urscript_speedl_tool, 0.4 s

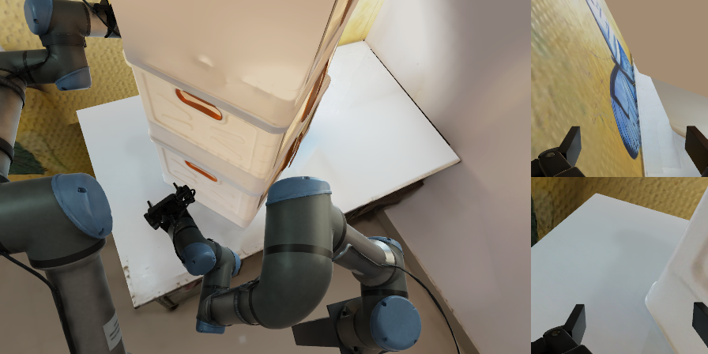R -192 930 408, -47 44 77, 76 -24 60, 88. L -202 632 793, 72 40 56, 39 43 -81, 88. Camera 1002, 12 88 46, 99 -14 0

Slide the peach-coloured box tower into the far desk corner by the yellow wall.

speedl(in_tool([-0.018, 0.009, 0.019, -0.03, -0.12, -0.04]), a=5) # right
rq_move(0) # right
speedl(in_tool([0.000, 0.000, 0.000, 0.00, 0.00, 0.00]), a=5) # left
rq_move(0) # left
